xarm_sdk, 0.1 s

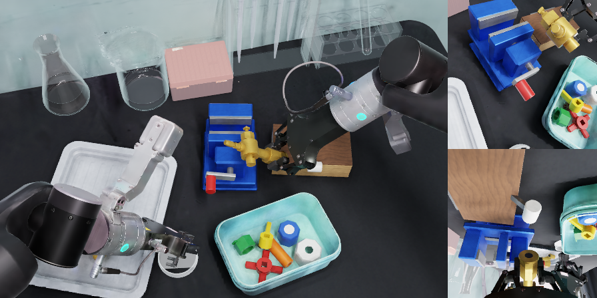R 535 -90 106, 8 61 -79, -100 6 -5, 23. L 447 66 45, 22 -51 -83, -66 -70 26, 4. Camera 98 59 852, 52 -8 -85, -15 -99 0
right.set_servo_cartesian([535.4, -89.6, 105.5, -176.2, 37.9, -91.1])
right.set_gripper_position(281)
left.set_servo_cartesian([447.1, 66.5, 44.7, 162.8, -29.9, -34.7])
left.set_gripper_position(48)

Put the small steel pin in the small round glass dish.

right.set_servo_cartesian([535.2, -89.4, 105.5, -176.2, 37.9, -91.2])
right.set_gripper_position(116)
left.set_servo_cartesian([445.9, 66.4, 34.6, 162.7, -29.7, -34.7])
left.set_gripper_position(0)
